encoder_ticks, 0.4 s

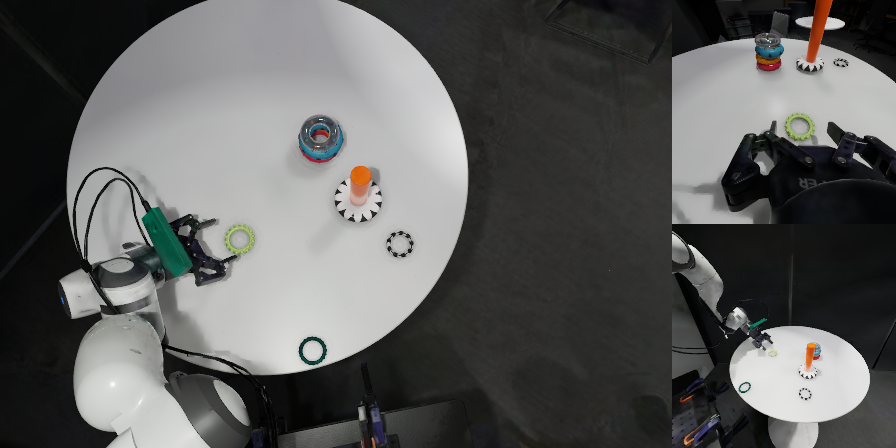R joints 30 47 -4 -101 -62 118 -36, 611 103 54, 29 -77 -57, -94 -35 0, 88. Camera 323 -88 1294, 21 -4 -98, -20 -98 -1
2391,2577,2004,896,1344,3393,1640,88

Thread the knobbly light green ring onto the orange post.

2379,2606,1989,899,1329,3424,1654,88
